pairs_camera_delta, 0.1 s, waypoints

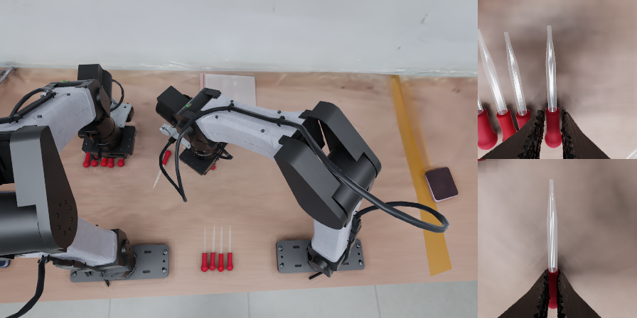R -80 7 734, -7 34 94, 58 -75 32, 8. L -283 -13 722, -8 35 93, 100 6 6, 18. Camera 717, 9 -32 -94

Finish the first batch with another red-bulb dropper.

R: position x=+23 y=-12 z=-36 rotation rx=-0.6 ry=+1.4 rz=+5.0 grip=-7 | L: position x=+2 y=-6 z=-19 rotation rx=-0.1 ry=-0.4 rz=+0.2 grip=-1
